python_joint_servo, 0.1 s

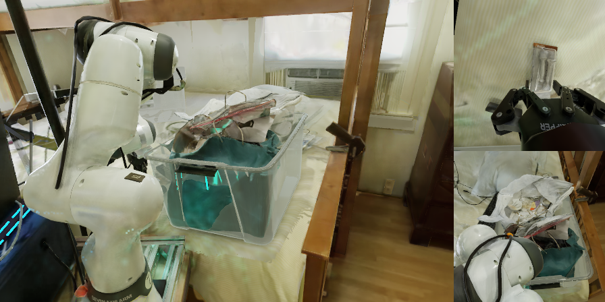R joints 77 36 25 -121 -37 157 129, 577 150 21, 12 3 -99, 99 4 12, 61. Camera -411 -270 657, 89 6 -46, 3 -100 -6
arm.servo_j([1.341, 0.622, 0.432, -2.111, -0.639, 2.741, 2.243])
arm.gripper.move(0.061)

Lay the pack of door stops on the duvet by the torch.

arm.servo_j([1.341, 0.622, 0.432, -2.112, -0.639, 2.742, 2.243])
arm.gripper.move(0.027)
